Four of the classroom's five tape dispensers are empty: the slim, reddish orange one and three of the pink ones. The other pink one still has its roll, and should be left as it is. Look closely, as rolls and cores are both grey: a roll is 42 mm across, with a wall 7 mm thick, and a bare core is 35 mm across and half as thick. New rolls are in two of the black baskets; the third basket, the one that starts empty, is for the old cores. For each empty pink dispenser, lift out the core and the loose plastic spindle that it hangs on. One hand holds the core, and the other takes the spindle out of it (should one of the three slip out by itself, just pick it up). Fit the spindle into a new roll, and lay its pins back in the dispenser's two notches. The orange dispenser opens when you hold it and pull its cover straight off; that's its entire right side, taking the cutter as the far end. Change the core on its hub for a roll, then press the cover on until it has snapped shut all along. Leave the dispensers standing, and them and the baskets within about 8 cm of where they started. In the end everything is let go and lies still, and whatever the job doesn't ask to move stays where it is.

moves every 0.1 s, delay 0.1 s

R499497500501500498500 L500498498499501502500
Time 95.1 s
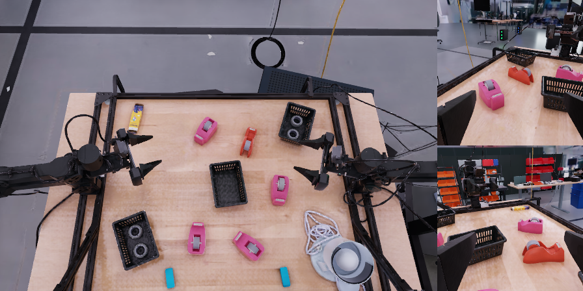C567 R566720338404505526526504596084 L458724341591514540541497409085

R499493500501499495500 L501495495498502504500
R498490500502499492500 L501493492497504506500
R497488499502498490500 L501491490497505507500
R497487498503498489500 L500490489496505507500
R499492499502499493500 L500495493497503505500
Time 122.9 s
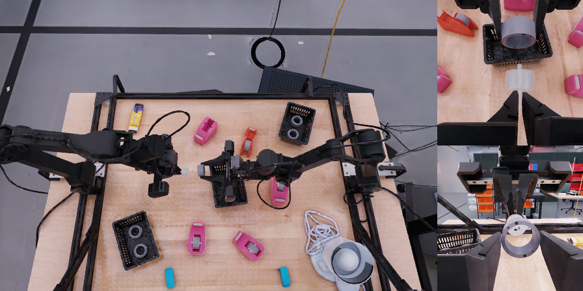C567 R492718323400500498498499600034 L477722322563577503502501400003

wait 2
R501502500500499498490
R502503499500499495490
R505507498501499489490
R508510497501500484490
R509512497501499482490
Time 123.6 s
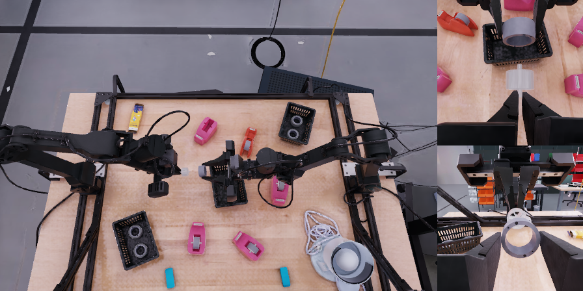C567 R494720322401511497497499600034 L476722322563577503502501400003

R509512498501499481490
R510512497502499481490
R510512497502499480490
R510512495501498480490
R510511496501499481490
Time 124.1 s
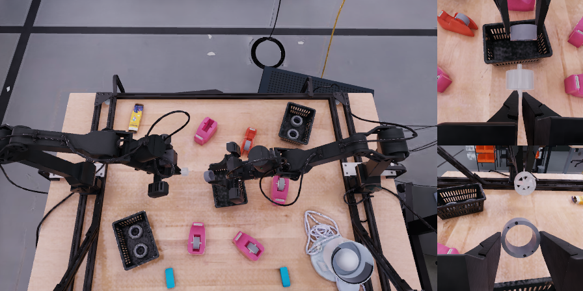C567 R499726321410543496495498600034 L476722322563577503502501400003

R511512497501499481490
R511512496501498481490
R512512497502498480490
R511512497502498480490
R511512497501499480490
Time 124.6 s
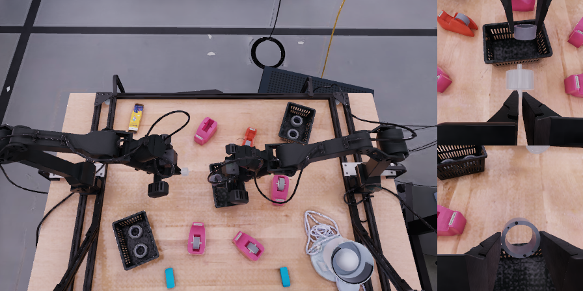C567 R504732319429571495491497600034 L476722322563577503502501400003

R511513496501499481490
R512513496501498480490
R512512496502498480490
R512511497501498482490
R510509498501499485490
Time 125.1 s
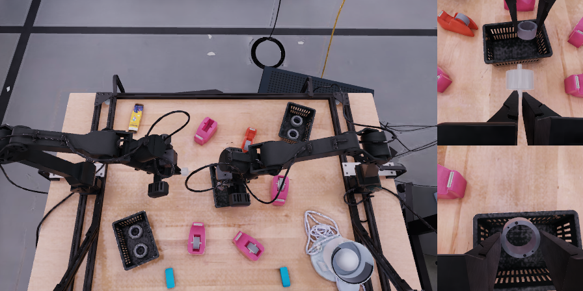C567 R510738317457590496487498599034 L476722322563577503502501400003

R507507498501499488490
R504505499501499493490
R504504499500499494490
R504504499500499494490
R504504499500499493490
